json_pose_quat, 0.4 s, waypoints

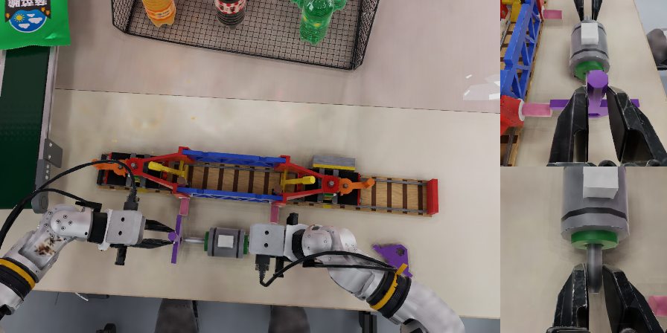R 211 -45 33, 3 61 -80, 100 -4 1, 12. L 215 114 88, -3 -86 -50, -100 5 -2, 13. Camera 139 -29 850, 26 1 -97, 3 -100 0
{"right": {"position": [0.211, -0.045, 0.033], "rotation": [0.219, -0.683, -0.657, -0.232], "gripper": 0.012}, "left": {"position": [0.215, 0.114, 0.088], "rotation": [0.355, 0.594, -0.631, 0.350], "gripper": 0.013}}

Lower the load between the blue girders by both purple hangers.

{"right": {"gripper": 0.000}, "left": {"position": [0.217, 0.114, 0.091], "rotation": [0.356, 0.594, -0.628, 0.356], "gripper": 0.000}}
